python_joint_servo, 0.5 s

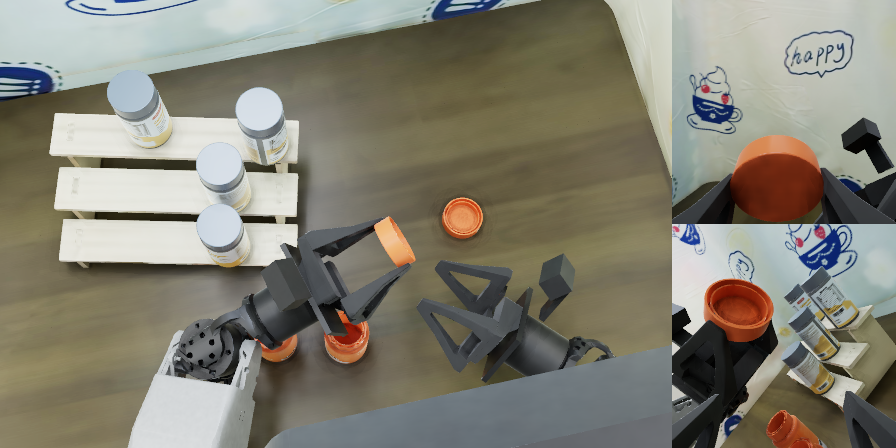R joints 37 -23 12 113 -51 2 36, 325 -74 197, 67 73 13, 60 -43 -67, 75. L joints -17 19 -21 -106 25 -18 54, 365 -24 254, 27 -91 31, -96 -28 1, 51. Camera 160 68 1065, 28 -6 -96, -19 -98 0
right.servo_j([0.645, -0.408, 0.214, 1.977, -0.898, 0.027, 0.631])
right.gripper.move(0.075)
left.servo_j([-0.300, 0.327, -0.359, -1.845, 0.438, -0.314, 0.936])
left.gripper.move(0.051)

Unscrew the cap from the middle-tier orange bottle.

right.servo_j([0.704, -0.384, 0.092, 2.141, -1.281, -0.278, 0.467])
right.gripper.move(0.076)
left.servo_j([-0.190, 0.291, -0.421, -1.770, 0.348, -0.420, 0.988])
left.gripper.move(0.036)
